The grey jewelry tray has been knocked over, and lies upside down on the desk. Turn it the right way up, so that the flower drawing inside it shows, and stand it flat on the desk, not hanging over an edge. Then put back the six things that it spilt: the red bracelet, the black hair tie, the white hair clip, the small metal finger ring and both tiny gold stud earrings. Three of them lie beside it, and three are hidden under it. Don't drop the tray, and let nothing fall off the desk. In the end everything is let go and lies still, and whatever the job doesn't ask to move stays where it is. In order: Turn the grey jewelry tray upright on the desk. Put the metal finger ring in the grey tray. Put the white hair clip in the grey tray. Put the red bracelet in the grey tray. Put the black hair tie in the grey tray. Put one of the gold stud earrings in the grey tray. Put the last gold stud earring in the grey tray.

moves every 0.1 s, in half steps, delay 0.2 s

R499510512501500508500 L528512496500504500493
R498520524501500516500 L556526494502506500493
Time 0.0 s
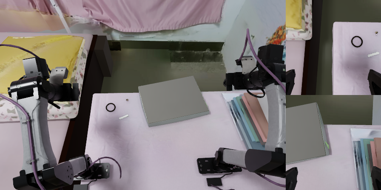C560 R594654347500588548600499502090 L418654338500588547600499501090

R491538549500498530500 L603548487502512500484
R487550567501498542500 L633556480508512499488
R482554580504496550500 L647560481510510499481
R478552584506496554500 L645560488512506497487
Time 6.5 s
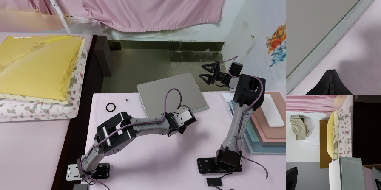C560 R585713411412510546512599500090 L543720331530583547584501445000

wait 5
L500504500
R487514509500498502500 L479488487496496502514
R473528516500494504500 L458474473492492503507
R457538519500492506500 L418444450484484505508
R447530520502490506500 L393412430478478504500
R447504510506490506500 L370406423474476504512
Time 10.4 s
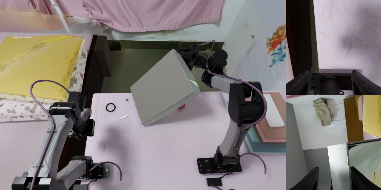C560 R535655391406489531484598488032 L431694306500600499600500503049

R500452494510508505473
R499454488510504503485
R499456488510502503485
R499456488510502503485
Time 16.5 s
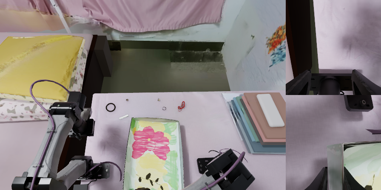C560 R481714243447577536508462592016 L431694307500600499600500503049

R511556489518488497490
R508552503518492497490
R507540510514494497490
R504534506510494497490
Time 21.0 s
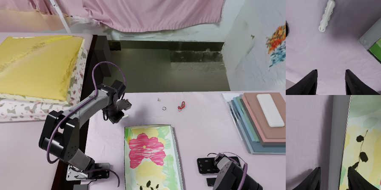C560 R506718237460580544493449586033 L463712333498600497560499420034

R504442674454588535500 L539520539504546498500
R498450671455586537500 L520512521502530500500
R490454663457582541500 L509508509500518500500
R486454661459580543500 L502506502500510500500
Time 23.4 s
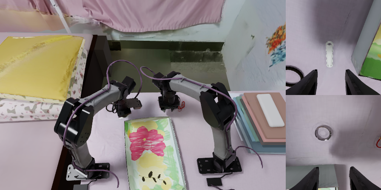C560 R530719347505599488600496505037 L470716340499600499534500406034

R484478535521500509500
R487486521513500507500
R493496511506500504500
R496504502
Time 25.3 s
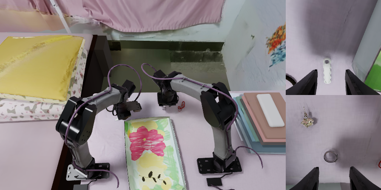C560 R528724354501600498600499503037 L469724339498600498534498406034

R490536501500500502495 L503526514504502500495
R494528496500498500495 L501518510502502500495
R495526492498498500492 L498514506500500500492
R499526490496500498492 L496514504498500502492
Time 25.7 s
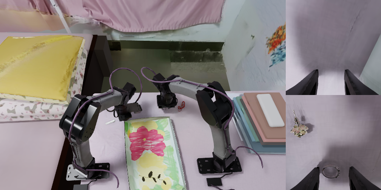C560 R527727355500600500600500503033 L470728340500600500533500406029

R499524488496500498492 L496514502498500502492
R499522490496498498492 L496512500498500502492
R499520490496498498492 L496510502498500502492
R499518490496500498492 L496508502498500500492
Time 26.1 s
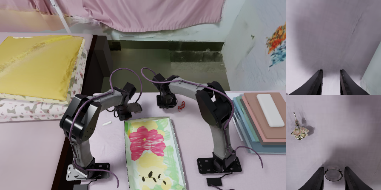C560 R527728355500600500600500503022 L470729340500600500533500406018

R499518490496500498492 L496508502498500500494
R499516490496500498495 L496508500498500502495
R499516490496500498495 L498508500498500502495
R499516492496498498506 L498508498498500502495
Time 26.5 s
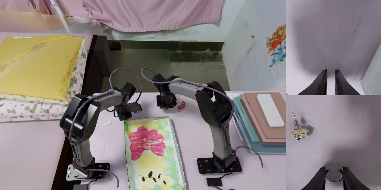C560 R527728355500600500600500502021 L470729341500600500533500406007

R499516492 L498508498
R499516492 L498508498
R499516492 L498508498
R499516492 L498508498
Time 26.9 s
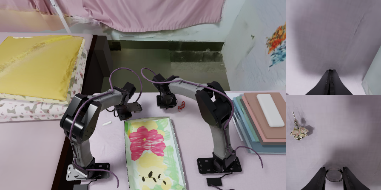C560 R527728355500600500600500502021 L470729341500600500533500406000

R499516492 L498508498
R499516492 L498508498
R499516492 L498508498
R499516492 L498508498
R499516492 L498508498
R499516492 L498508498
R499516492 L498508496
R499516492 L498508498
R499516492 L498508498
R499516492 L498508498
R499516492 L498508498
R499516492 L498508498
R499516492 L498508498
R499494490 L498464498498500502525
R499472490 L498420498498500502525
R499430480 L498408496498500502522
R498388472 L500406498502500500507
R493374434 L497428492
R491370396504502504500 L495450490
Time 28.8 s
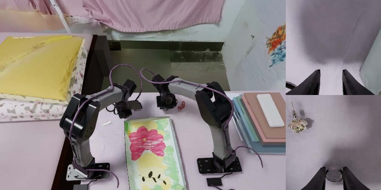C560 R527727352503600496600497504021 L470722342499600499533499406030

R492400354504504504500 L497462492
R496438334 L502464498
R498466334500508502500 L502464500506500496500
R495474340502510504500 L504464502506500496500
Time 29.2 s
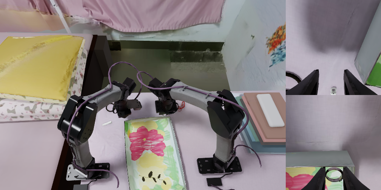C560 R524713331503600498600498508021 L469720340497600497533498406030

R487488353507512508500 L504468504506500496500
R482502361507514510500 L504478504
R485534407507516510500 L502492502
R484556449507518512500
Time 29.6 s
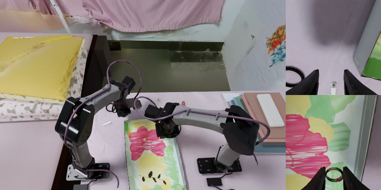C560 R524715303506600496599494511021 L469715341499600500533500406030

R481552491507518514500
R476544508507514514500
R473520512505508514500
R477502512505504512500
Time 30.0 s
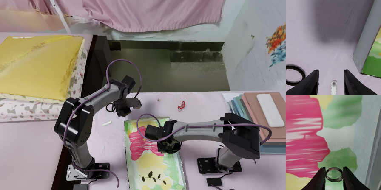C560 R525726295506600497600494505021 L469715341499600499533500406030

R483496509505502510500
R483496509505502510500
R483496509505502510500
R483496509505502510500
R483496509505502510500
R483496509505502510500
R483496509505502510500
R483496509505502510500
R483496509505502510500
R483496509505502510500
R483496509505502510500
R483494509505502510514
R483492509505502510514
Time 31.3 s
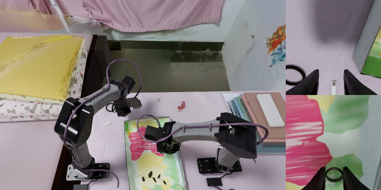C560 R525727295506600497600494504021 L469715341499600499533500406030

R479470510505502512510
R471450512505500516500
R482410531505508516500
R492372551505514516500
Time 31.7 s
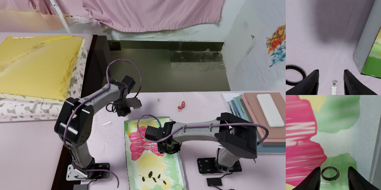C560 R526727295508600497600492503033 L469715341499600500533500406030

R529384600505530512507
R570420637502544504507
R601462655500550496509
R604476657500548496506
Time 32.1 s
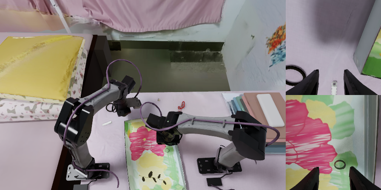C560 R526714309499600499599500486040 L469715341499600500533500406030

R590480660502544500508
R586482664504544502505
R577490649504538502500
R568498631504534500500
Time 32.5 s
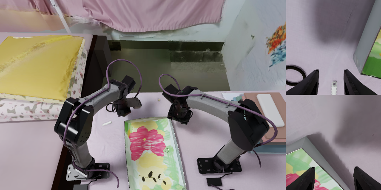C560 R543714335501600497589498455049 L469715341499600500533500406030

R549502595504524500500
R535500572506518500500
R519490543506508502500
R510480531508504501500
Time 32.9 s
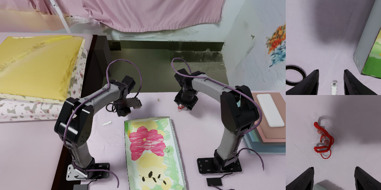C560 R552718351501600495579496439049 L469715341499600500533500406030

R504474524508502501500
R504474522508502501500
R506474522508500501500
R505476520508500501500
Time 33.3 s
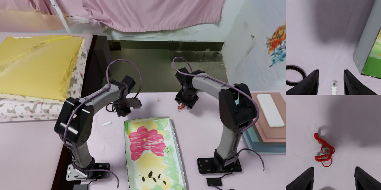C560 R553719353501600495579496439049 L469715341499600500533500406030

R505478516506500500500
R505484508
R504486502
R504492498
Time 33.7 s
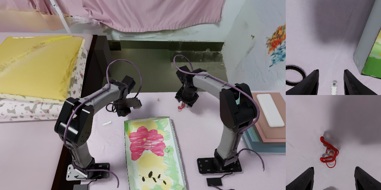C560 R553717355500600498578499438049 L469715341499600500533500406030

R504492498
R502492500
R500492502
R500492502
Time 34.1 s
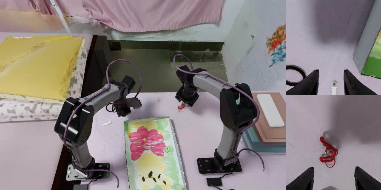C560 R553717355501600497579497438049 L469715341499600500533500406030

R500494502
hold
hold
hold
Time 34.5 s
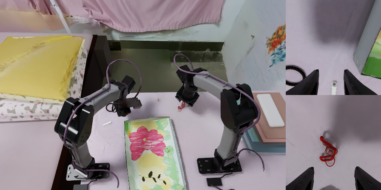C560 R553716355501600498579498438049 L469715341499600500533500406030

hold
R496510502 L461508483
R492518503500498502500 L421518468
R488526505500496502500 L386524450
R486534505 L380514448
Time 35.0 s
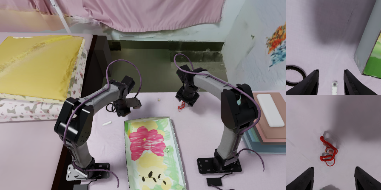C560 R553716355501600498579498438049 L465718339498600498534499406030

R486548501498496500500 L413516468508508495500
R490562497 L440526480508510497500
R491580491494496498500 L473540492506510498500
R493588488494496498500 L490548497506508498500
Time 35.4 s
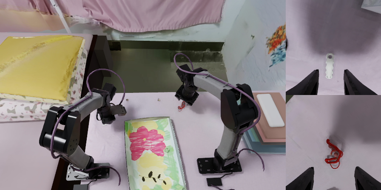C560 R552717358499600502579502439049 L448721332498600497536498407030

R493580490494496498500 L498542502506506498500
R492566495 L500538500
R492548495496496500495 L500524498502502500495
R493540490496496500495 L498514496502502500495
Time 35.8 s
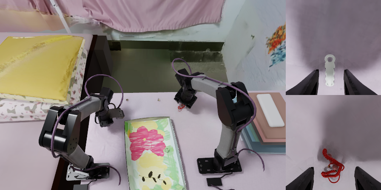C560 R552725357500600500579500439049 L447728332499600499533499406030

R495536486494498498492 L498508494500502500492
R497534484494498498492 L497508490498500500492
R497532482492498499492 L495508486496500500492
R497532482492498499492 L495508486496500500492
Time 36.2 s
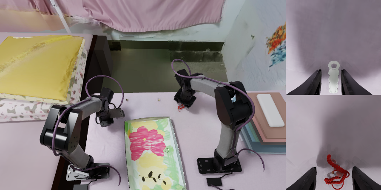C560 R552726358499600502580502439039 L447728333500600501533501406020

R497528484492498499492 L495506488496500500492
R497518490496498498492 L495506490498500502494
R497514492496500500492 L495506492498500502495
R497514492496500500492 L495506492498500502495
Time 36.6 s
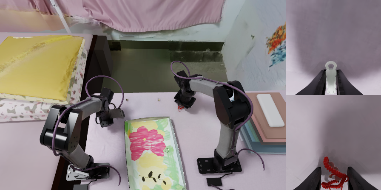C560 R552728357500600500580500440029 L447729332500600500533500405012

R499514492496500500492 L495506492498500502495
R499514492496500500492 L495506492498500502506
R499514492496500500492 L495506492
R497514492496500500492 L495506492
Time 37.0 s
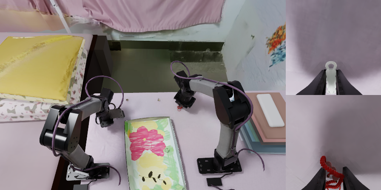C560 R552728357500600500580500440018 L447729332500600501533500405012

R497514492496500500493 L495506492
R499514492496500500495 L495506492
R499514492496500500506 L495506492
R499514492 L495506492
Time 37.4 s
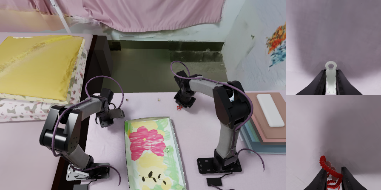C560 R552728357500600500580500440017 L447729332500600501533501405012

R499514492 L495506492
R499514492 L495506492
R499514492 L495506492
R499514492 L495506492
R499514492 L495506492
R499514492 L495506492
R499514492 L495506492
R499514492 L495506492
R499514492 L495506492
R499514492 L495506492
R499514492 L495506492
R499514492 L495506492
R497494490 L495484492
R497476490 L495460492
R493438486 L503416486496486502500
R489402483 L511374485500474500500
R461380465500498502500 L553372458504452500500
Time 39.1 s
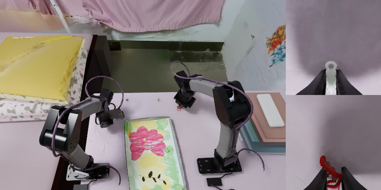C560 R552728356501600498580499440017 L446727330499600497533498406012

R436368446 L586396416500436500500
R414398416504500504500 L611444372492424501500
R405434401 L612472362490410503500
R404462399500506500500 L611488364492400503500
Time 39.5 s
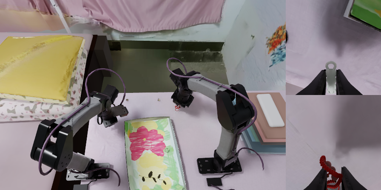C560 R542715349501600499584499445017 L459711323501600502549502413012

R408476396498510500500 L611490372496396502500
R415498404500512502500 L614502380500392500500
R421518411502514502500 L614516384502390500500
R448546444502514504500 L591548421502398498500
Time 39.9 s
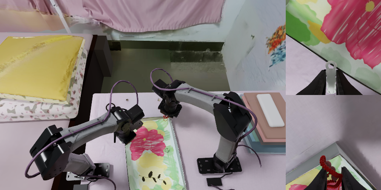C560 R525714332502600498586497449017 L478711300498600499576501435012

R464562475504514506500 L571568457506406494500
R482562499504512504500 L545564491505422490500
R489548511504510506500 L530556500505442492500
R485518517507508508500 L528526504505464490500
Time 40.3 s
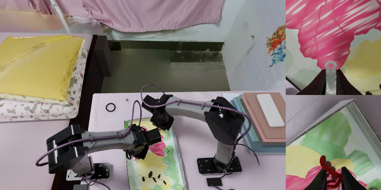C560 R520724322504600496585495448017 L486722289495600498595504470012

R487500515507506508500 L528506504505478490500
R491496513504506506500 L522496502504488494500
R491496513504506506500 L514494499502492496500
R491496513504506506500 L510494497
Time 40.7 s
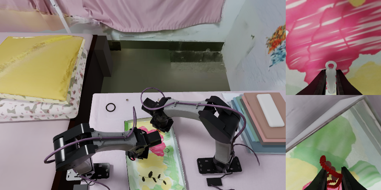C560 R519727322504600496585495447017 L489727290498600499599502484012

R491496513504506506500 L508492497
R491496511504504506500 L508492497
R491496511504504506500 L506492500
R491496511504504506500 L506492502
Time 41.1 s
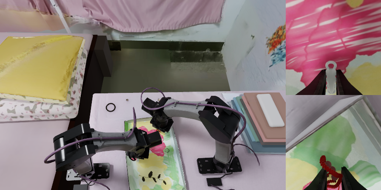C560 R519727322504600496584495446017 L489727289499600499599501486012

R491496511504504506500 L504494502
R491496511504502506500 L502494502
R491496511504502506500
R491496511504502506500
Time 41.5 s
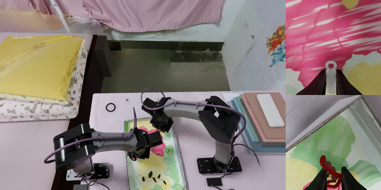C560 R519727322503600496584495446017 L490726289499600499599500487012

R491496509504502506500
R491496509504502506500
R491496509504500506500
R491494509504500506526 L500498500502502500518
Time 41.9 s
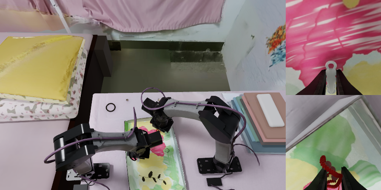C560 R519727322503600496584495446017 L490726289499600499599501487012

R491492509504500504526 L500496500502502500518
R487480511504500506516 L500474502502502500512
R483468515507500508500 L500452502
R483440517507496508500 L489416521502500498500
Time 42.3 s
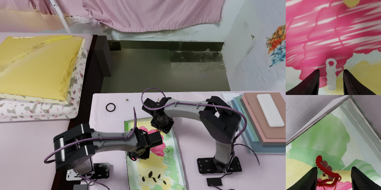C560 R520727322504600496584494445041 L490725289498600499599502486029

R483410519507494508500 L475394536
R495396540502478504500 L436420583500496504514
R508392558500464498500 L402458617499494508514
R522424581498452494500 L380496639495494512519
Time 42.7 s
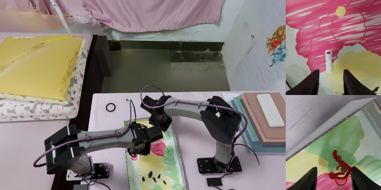C560 R515720326498600500585501447041 L490710296504600501599496489036

R530458586493444490500 L384508641495500510512
R534494584491438485495 L396510642496506506518
R534504584489436483495 L404512647498510504512
R526502584491434487494 L406512649498510502516
